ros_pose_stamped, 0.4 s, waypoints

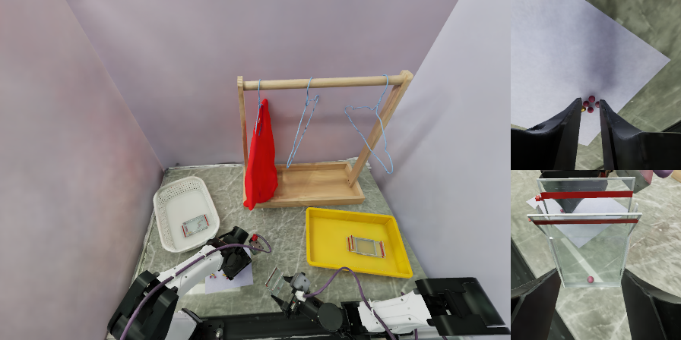R 107 10 108, 62 76 -19, 78 -63 2, 66. L 186 176 31, 12 -17 -98, -82 -58 0, 19. Camera -53 73 893, 66 -1 -75, -5 -100 -3
right_pose: {position: {x: 0.1068, y: 0.0102, z: 0.1082}, orientation: {x: -0.695, y: -0.338, z: -0.575, w: 0.269}}
right_gripper: {position: 0.0660}
left_pose: {position: {x: 0.1861, y: 0.1760, z: 0.0308}, orientation: {x: 0.884, y: -0.457, z: 0.093, w: 0.047}}
left_gripper: {position: 0.0186}

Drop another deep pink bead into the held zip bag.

right_pose: {position: {x: 0.1068, y: 0.0102, z: 0.1081}, orientation: {x: -0.695, y: -0.339, z: -0.575, w: 0.268}}
right_gripper: {position: 0.0544}
left_pose: {position: {x: 0.1848, y: 0.1752, z: 0.0184}, orientation: {x: 0.884, y: -0.457, z: 0.090, w: 0.047}}
left_gripper: {position: 0.0189}
